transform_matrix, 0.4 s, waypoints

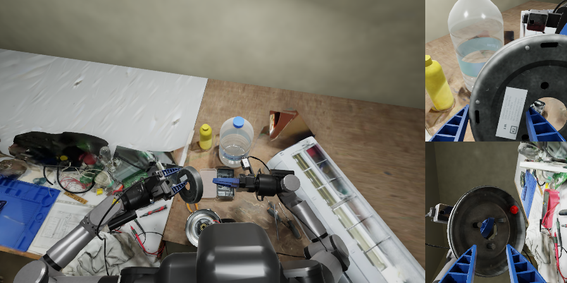R 361 -1 262, 12 99 6, 10 5 -99, 30. L 385 138 267, 49 -82 -28, -86 -51 -2, 53. Camera 50 13 1150, 49 -1 -87, -3 -100 -1
right matrix: 0.988 0.097 0.116 0.361 -0.121 0.049 0.991 -0.001 0.091 -0.994 0.061 0.262; gripper: 0.030
left matrix: 0.127 -0.862 0.492 0.385 -0.252 -0.507 -0.824 0.138 0.959 -0.019 -0.281 0.267; gripper: 0.053

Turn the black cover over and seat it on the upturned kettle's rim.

right matrix: 0.966 -0.201 0.160 0.367 -0.212 -0.272 0.939 -0.026 -0.145 -0.941 -0.305 0.232; gripper: 0.031
left matrix: 0.270 -0.892 0.363 0.332 -0.609 -0.450 -0.653 0.122 0.746 -0.045 -0.665 0.272; gripper: 0.013
